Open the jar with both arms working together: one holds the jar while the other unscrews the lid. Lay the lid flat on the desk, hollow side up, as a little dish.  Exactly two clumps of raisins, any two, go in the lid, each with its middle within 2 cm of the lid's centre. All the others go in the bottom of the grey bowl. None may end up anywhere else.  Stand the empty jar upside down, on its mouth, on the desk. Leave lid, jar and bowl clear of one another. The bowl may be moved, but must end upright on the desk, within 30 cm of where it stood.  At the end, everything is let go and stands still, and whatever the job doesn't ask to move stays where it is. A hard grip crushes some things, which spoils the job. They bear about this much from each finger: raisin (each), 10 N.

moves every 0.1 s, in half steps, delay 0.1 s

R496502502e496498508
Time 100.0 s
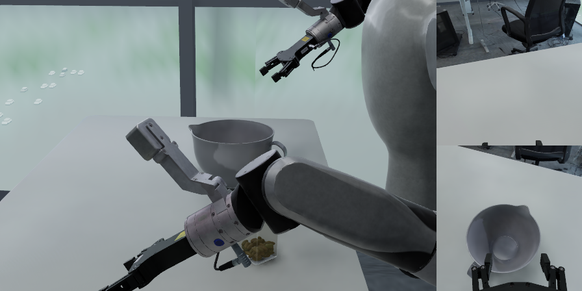C518 R532580617423560477470499595070e653555599 L467611426423559525531500595069e591599415

R482510507500496496500e483494527
R465522512500490492500e465486554
R447534515499488490500e444478575
R433544516501486486500e426472584
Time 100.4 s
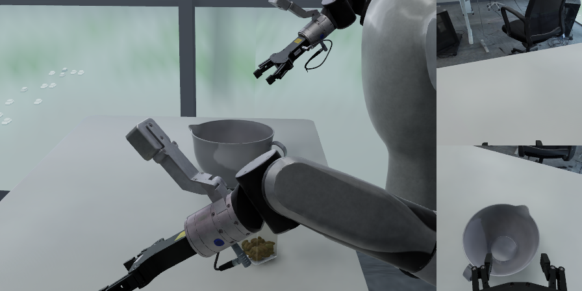C518 R527583619426562474466500594070e648553606 L467611426423559525531500595069e591599415

R423554512503482482500e407466591
R416560511507482480500e392462586
R416564507509482479500e386462574
R420562502511482479500e383464560
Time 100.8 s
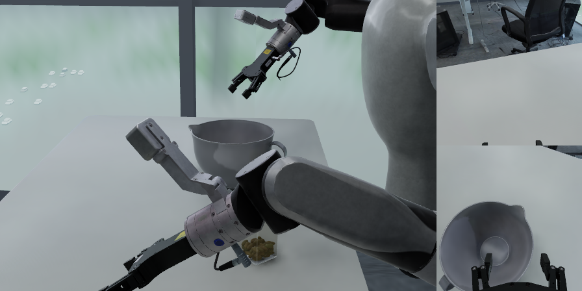C518 R511595622438571468456502590070e629546623 L467611426423559525531500595069e591599415

R426556502513484481500e388466544
R438548499513488485500e401470529
R454538498511490487500e425478518
R474524497508494492500e452488509
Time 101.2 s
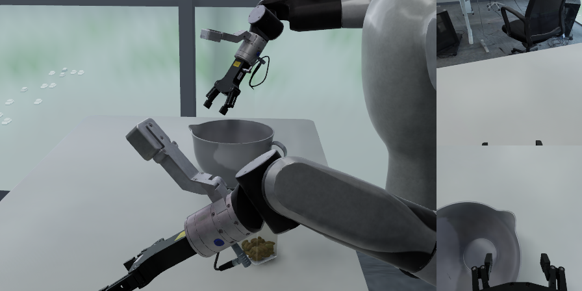C518 R498605623450581469448500585070e609540631 L467611426423559525531500595069e591599415

R488508499e480496503
R496502502
hold
hold
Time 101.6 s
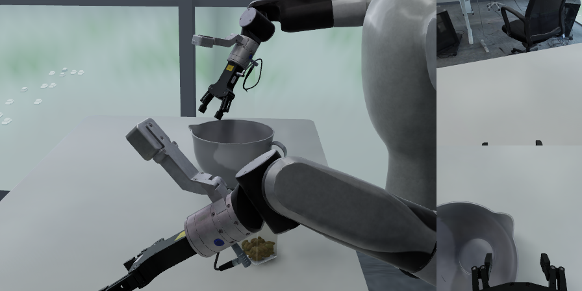C518 R495607623452583470447500584070e604539632 L467611426423559525531500595069e591599415

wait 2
R500512500
R502524502
R504530502
R504532502
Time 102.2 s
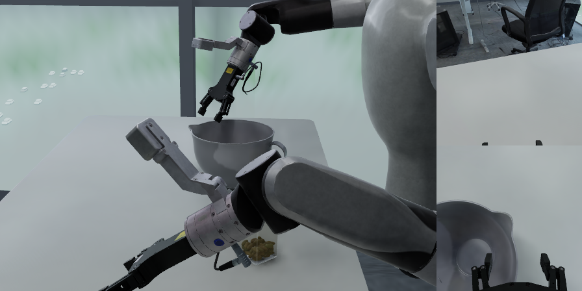C518 R495610623452583470447499584070e604539632 L467611426423559525531500595069e591599415

R502530502
R502528500
R502526500
R502516498500500498460
